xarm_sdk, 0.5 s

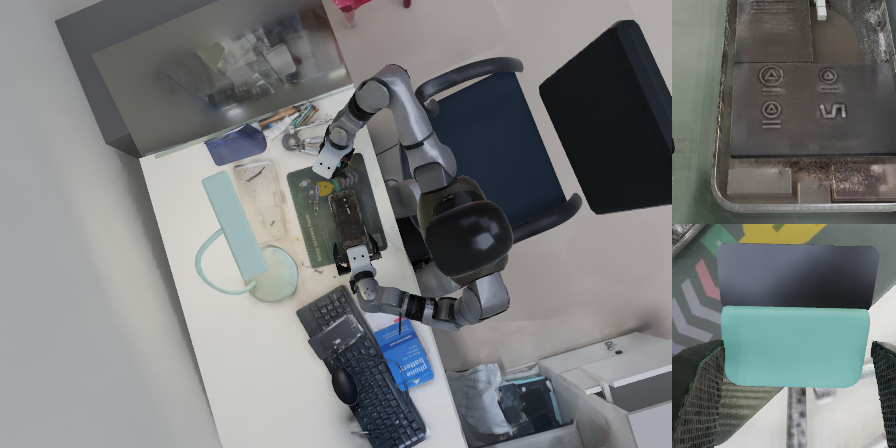R 161 -267 82, 29 23 -93, 61 -79 -1, 44. L 189 -72 29, -12 -81 -58, -99 14 1, 82. Camera 242 -58 1486, -2 -5 -100, -92 40 0
right.set_servo_cartesian([160.7, -266.6, 81.9, -179.5, -21.5, 37.6])
right.set_gripper_position(453)
left.set_servo_cartesian([189.1, -71.8, 28.6, 179.2, -54.8, -97.5])
left.set_gripper_position(850)

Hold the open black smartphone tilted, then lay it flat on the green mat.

right.set_servo_cartesian([160.7, -266.6, 81.9, -179.6, -21.5, 37.6])
right.set_gripper_position(315)
left.set_servo_cartesian([184.8, -71.2, 9.9, 179.0, -54.9, -97.2])
